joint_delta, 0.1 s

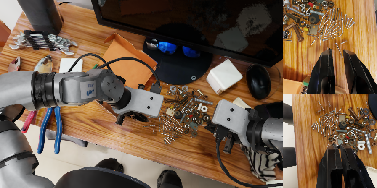R joints -57 -89 50 -21 54 26 54, 237 -129 111, 5 62 -78, 99 -13 -3, 5. L joints -85 63 -75 -25 -60 45 -32, 229 15 70, -4 -59 -81, -100 3 3, 14. Camera 110 -4 669, 27 8 -96, 28 -96 0

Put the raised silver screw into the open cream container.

R384568539626338588644495 L459421483537455645577501
